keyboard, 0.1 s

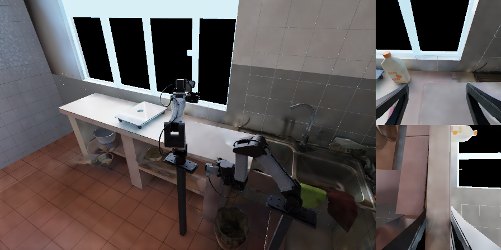R 185 795 877, -14 13 98, -3 -99 12, 29. L 27 470 1133, 41 32 86, 90 -1 -43, 84. Camera 817, 0 52 85, 100 1 0

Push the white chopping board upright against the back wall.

R> d1 r11 w1 j1 x29
